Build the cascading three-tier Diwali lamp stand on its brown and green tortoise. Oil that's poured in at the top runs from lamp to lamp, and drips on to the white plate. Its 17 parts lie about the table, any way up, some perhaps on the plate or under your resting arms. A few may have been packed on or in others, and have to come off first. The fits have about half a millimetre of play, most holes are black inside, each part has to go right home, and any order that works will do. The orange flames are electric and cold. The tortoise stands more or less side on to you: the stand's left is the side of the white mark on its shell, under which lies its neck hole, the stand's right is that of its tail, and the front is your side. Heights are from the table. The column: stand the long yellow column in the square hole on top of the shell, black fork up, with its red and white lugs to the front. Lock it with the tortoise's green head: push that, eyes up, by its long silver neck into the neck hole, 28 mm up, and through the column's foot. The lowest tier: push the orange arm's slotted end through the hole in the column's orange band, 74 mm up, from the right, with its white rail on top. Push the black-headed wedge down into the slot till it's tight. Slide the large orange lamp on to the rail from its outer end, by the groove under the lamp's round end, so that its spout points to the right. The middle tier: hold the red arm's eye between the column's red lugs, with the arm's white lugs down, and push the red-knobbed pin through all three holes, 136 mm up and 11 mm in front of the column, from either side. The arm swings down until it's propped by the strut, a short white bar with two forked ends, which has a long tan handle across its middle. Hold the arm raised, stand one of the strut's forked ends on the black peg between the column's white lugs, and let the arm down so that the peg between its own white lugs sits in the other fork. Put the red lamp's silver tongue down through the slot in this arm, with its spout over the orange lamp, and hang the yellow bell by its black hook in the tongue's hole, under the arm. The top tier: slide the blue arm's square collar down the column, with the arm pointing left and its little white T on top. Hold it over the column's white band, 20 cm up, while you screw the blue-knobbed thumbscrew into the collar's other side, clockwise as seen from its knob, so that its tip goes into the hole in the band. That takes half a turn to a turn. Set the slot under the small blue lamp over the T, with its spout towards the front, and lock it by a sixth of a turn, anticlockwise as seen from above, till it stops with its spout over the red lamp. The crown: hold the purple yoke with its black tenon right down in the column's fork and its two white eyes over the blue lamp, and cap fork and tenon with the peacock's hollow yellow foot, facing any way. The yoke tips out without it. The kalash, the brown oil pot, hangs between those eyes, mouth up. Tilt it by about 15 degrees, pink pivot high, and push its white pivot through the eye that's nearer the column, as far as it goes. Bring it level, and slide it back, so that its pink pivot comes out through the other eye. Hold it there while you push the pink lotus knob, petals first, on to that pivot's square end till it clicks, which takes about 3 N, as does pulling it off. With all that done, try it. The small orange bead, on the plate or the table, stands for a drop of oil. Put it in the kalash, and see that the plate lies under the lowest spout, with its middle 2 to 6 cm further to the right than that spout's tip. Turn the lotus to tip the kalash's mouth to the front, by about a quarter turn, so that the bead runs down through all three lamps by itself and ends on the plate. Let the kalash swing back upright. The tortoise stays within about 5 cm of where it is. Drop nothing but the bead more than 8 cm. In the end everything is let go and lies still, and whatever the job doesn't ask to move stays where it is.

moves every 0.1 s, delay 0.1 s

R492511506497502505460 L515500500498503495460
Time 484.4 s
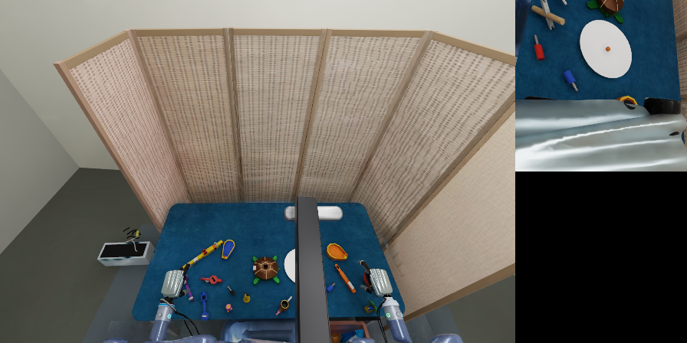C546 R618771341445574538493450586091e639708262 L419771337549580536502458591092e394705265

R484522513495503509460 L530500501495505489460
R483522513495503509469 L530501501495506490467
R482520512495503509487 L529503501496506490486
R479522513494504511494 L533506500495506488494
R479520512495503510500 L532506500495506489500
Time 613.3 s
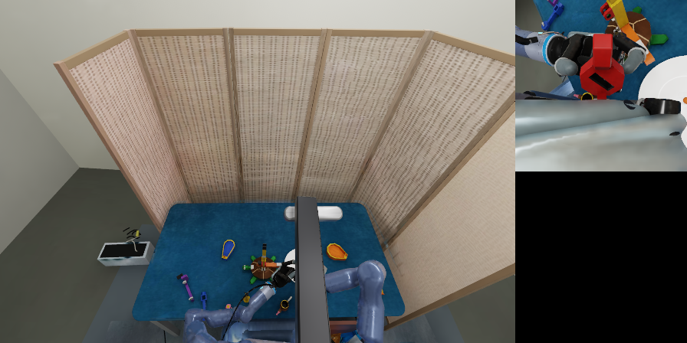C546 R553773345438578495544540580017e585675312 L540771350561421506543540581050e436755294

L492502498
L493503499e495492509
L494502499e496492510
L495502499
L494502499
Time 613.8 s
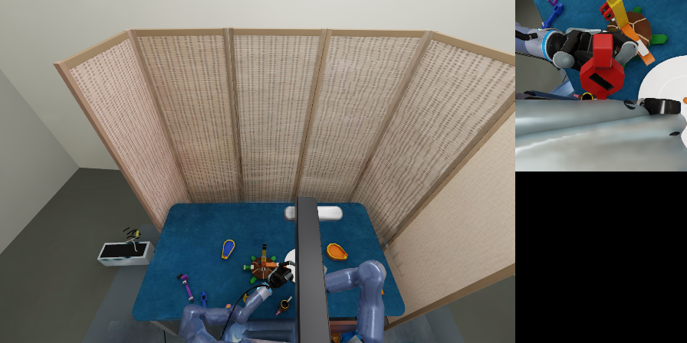C546 R553773345438578495544540580017e585675312 L537773350561421505544539581050e434753297

L495502499
L496502500
L498501500e499495506
Le500496506
hold
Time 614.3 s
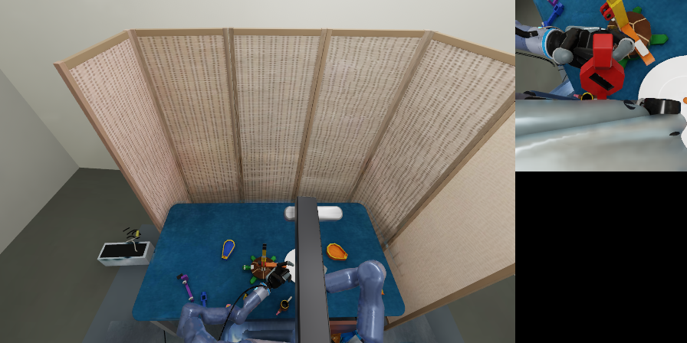C546 R553773345438578495544540580017e585675312 L535773350561421505543539581050e432752298

hold
hold
L489500490
L477500481
L472502481
L472501482
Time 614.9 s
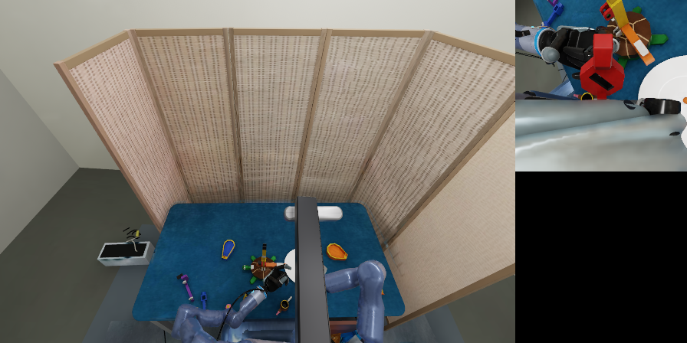C546 R553773345438578495544540580017e585675312 L531773346561421505544539581050e429750297

L472500481
L474501482
L484501489
L487500491
L486499491
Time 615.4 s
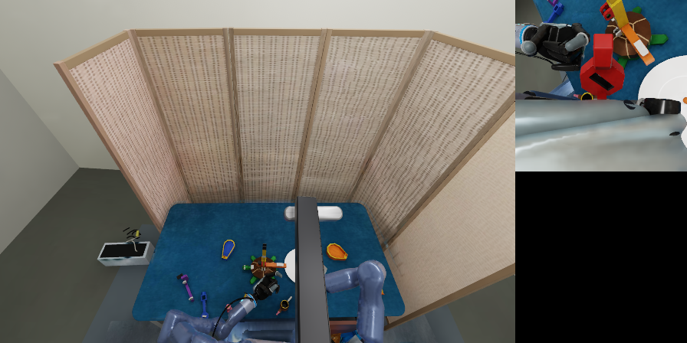C546 R553773345438578495544540580017e585675312 L519773337561421505544539581050e419747291

L486500491
L489500493
L491500494
L493500496
L494500496
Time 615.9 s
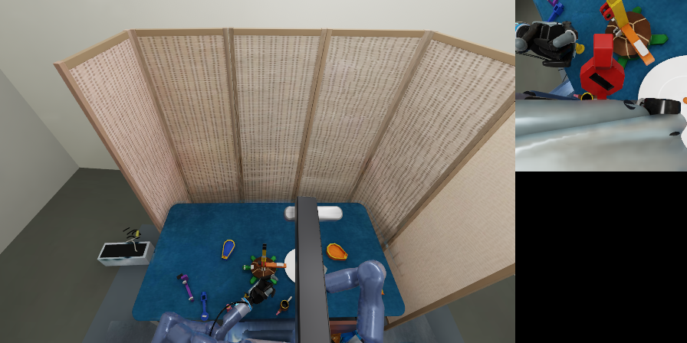C546 R553773345438578495544540580017e585675312 L513773333561421505544539581050e416745289

L494500496
L494500496
L494500496
L496500498
L498500499
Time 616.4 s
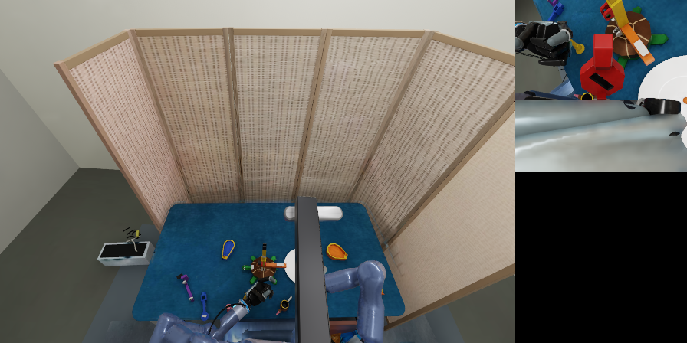C546 R553773345438578495544540580017e585675312 L511773331561421505544539581050e415744288

hold
hold
hold
R501494499496498501490 L505486503501503504476
R502488498493495501490 L511473507502505509476
R501484498493495503490 L513466510503506510488
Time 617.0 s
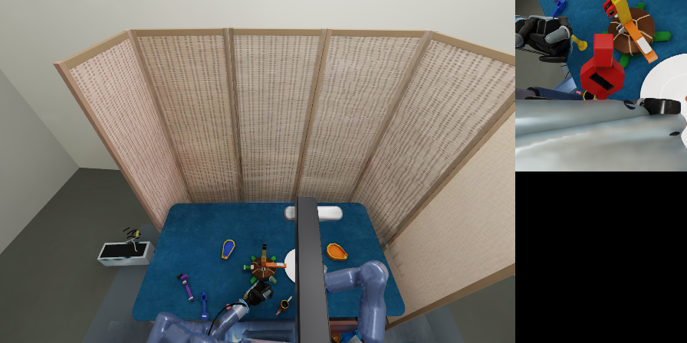C546 R553772345438578490542543580017e587674311 L512770331565424502544540580037e413741289

R499490498495497503490 L508479507500504506500
R499497498494497503490 L510480508501505508500
R500503495491494503490 L515476510503507512500
R501503497492496503490 L514473511502506509500
R500514497490495503490 L516477512502507511500
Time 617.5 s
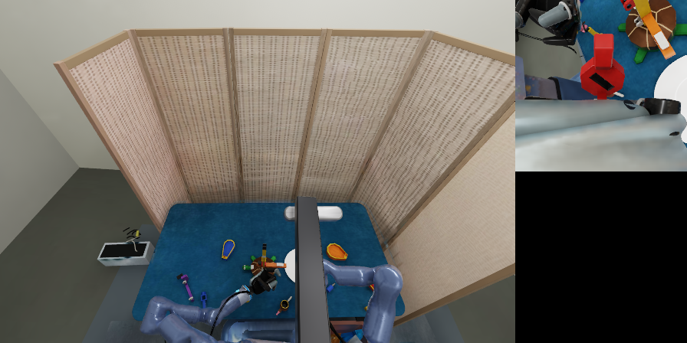C546 R554769343438574474533554577017e595673307 L519757336577437491545544578030e410725299

R500526495488492503490 L520477515504508515500
R500520496492496503490 L522476518505509517500
R500507498498500502490 L521480519505510517500
L520483518506510517500
L520484519506510517500
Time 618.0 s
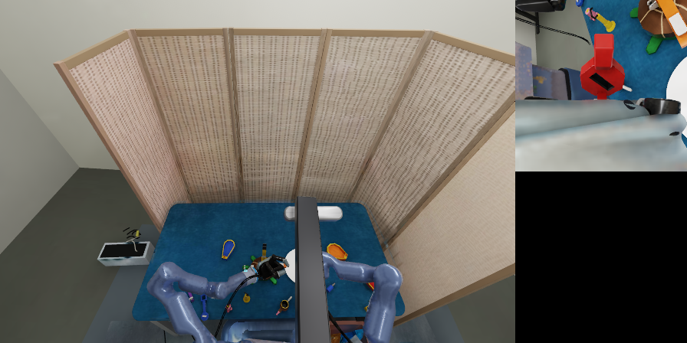C546 R554776342438569461526564573017e598677309 L528747344588460475544551574030e422694316

L518487518505510517500
L517487518505510517500
L515490515505510517500
L514490514506510517500
L511494512505510518500
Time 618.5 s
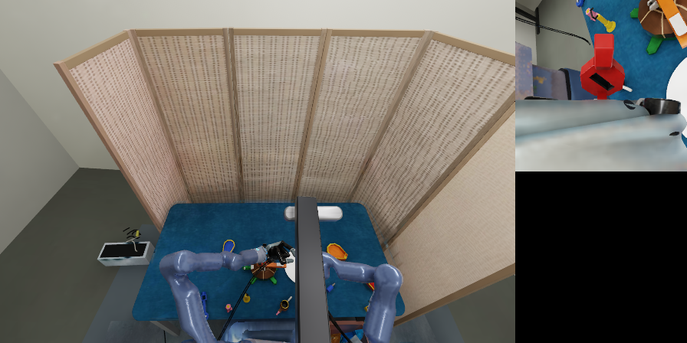C546 R554776342438569461525564573017e598677309 L536741353590491458540557572030e440670316

L510496511505510517500
L508501509505510517500
L506506507505510517500
L503515505505510518500
L501521505505510518500
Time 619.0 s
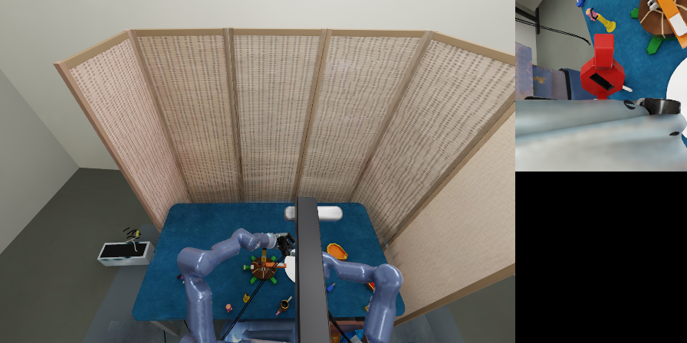C546 R554776342438568461525564573017e598677309 L540741359580521444534562571030e457662315

L499527503504510516500
L499528503503508513500
L498526502502506511500e523509503
L499517501502504507500e517505500
L502512498501502504500
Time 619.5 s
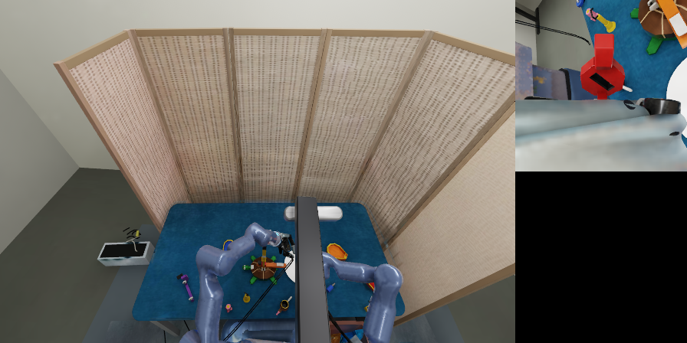C546 R554776342438568461525564573017e598677309 L539752361565542436529564571030e468666317

L503511498501502503500
L504511498501502503500
L503509499501502502500
L502507498501502502500
L502506499
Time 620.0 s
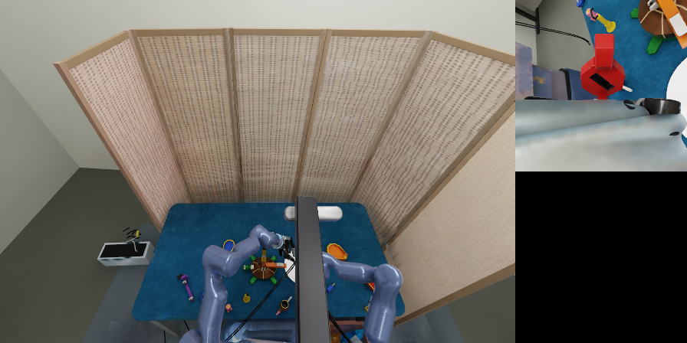C546 R554776342438568461525564573017e598677309 L539758360560546435527565571030e473668317

L502506499501501502500
L502506499
L503505499501501502500
L502503499
hold
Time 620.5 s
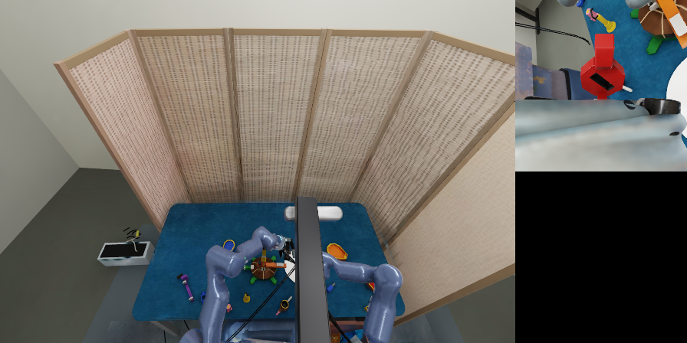C546 R554776342438568461525564573017e598677309 L540761360558548435526565571030e475669317

hold
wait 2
L505503495
L509507491
L507506492
L506505494500502500500
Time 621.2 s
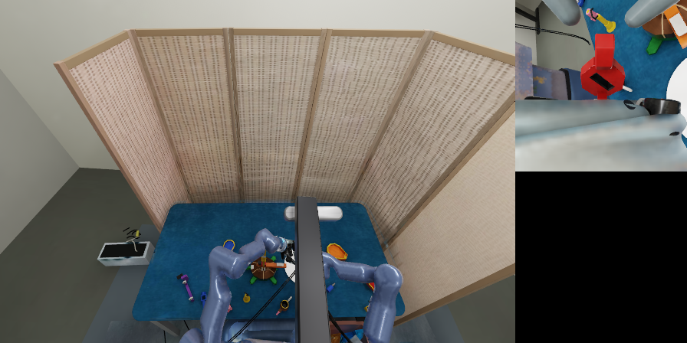C546 R554776342438568461525564573017e598677309 L542763358558549435526565571030e478669316

L507505494
L508505493
L504502495
L502502496
L503503496
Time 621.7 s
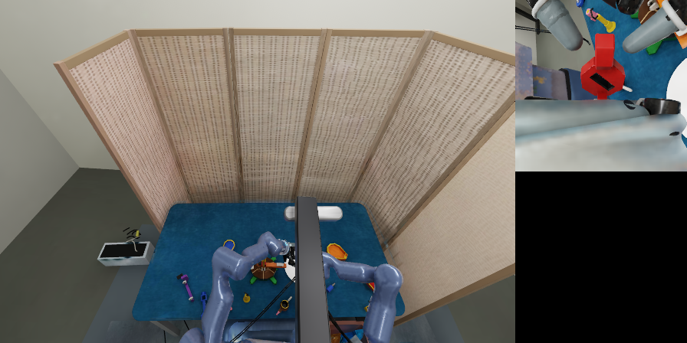C546 R554776342438568461525564573017e598677309 L545765355557549434527565571030e480669315

L504503496
L503504497500500499490
L502504498500500499490
L501504499500500500490
L500504499500500500495
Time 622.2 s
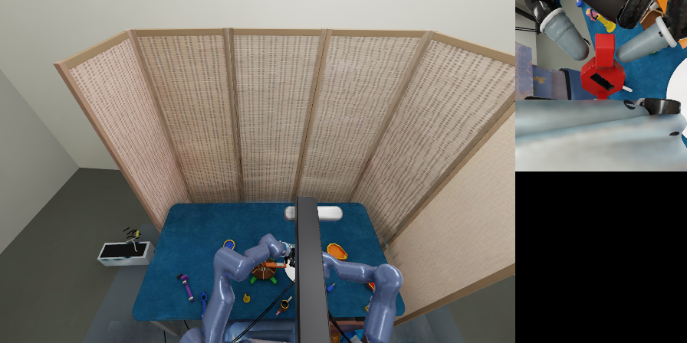C546 R554776342438568462525564573017e598677309 L546766354557548434528565571021e481670315

L501502499
hold
L500501500500500500487
L500501500500500500486
L500500500500500500491
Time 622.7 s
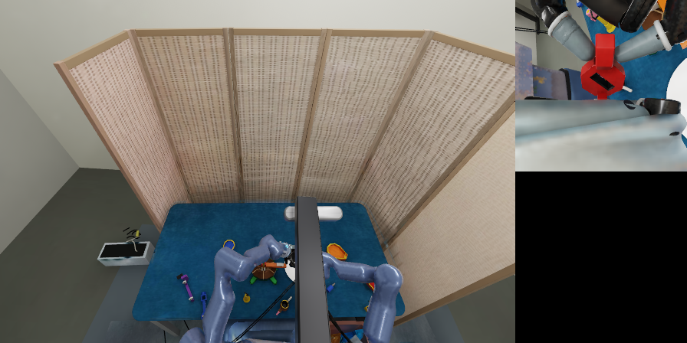C546 R554776342438568462525564573017e598677309 L546767354557548434527565571013e482670315

L500500500500500500491
L500500500500500500491
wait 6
R500500500500500500519
R500500500500500500519
R500500500500500500515
hold
hold
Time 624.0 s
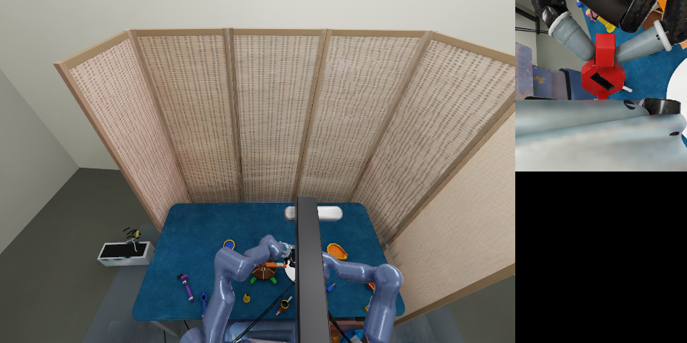C546 R554776342438568462525564573026e598677309 L546767354557548434527565571013e482670315

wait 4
R502496501
R504493503
R507488506
R511486507
R514484509
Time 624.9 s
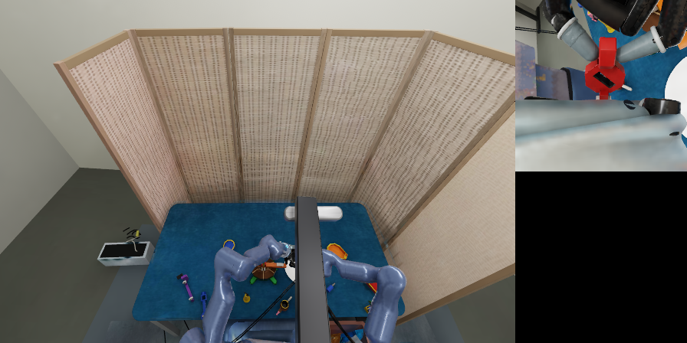C546 R556772343438568461525564573027e600676307 L546767354557548434527565571013e482670315

R516483509
R510489506
R503496502
hold
hold
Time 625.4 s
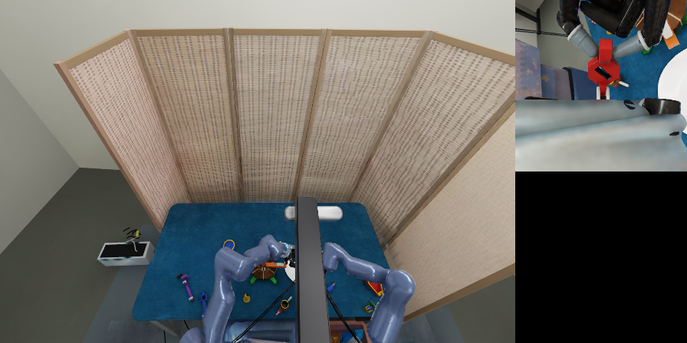C546 R561767346438568462525564573027e603674304 L546767354557548434527565571013e482670315

hold
R507512494505495500496
R515524489511490500500
R513519490508492500500
R512518497510491501500
R515525499514489502500
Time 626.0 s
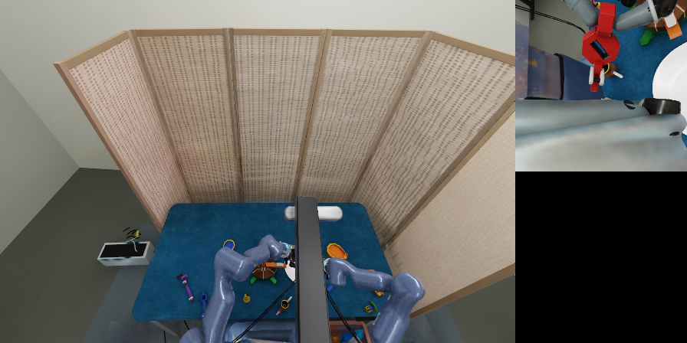C546 R565774343441572464518555582027e609675301 L546767354557548434527565571013e482670315

R514520495508491500500
R512518503508492499500
R514524509510491500500
R517529506509491500500
R516527499510492501500
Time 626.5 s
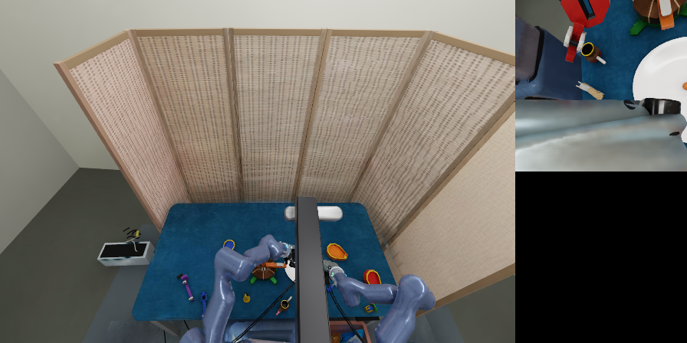C546 R573786345445578469504539592027e619685297 L546767354557548434527565571013e482670315

R517528491510491501500
R519529487510491500500
R515524480511491501500
R511520471512490501500
R507514474509492501500
